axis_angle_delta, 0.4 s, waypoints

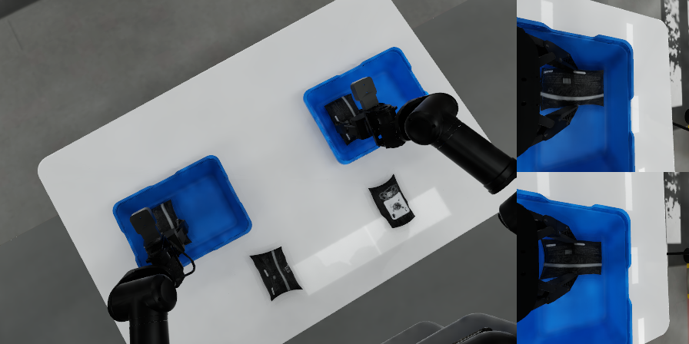R 525 -281 28, 41 0 -91, -3 -100 -1, 70. L 499 328 27, 40 -1 -92, -3 -100 0, 75. Camera 365 109 1167, 13 -7 -99, -48 -87 0

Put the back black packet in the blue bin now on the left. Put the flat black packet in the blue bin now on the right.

right position: 0.2 0.2 -1.2; rotation: -0.22 -0.85 0.47 0.2; gripper: 3.0
left position: 0.3 0.0 -0.8; rotation: -0.27 -0.94 0.20 0.4; gripper: 3.5
